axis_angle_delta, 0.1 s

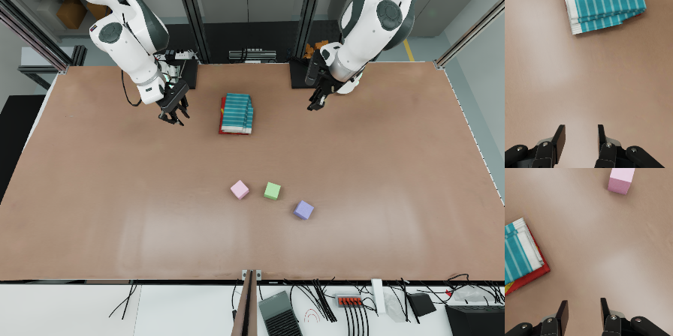R 367 -270 242, 13 23 -97, 87 -48 0, 40. L 331 251 292, -7 -23 -97, -96 29 0, 40. Camera 824 29 937, -33 -2 -94, 0 100 -2

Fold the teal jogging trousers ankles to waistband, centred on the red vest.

done
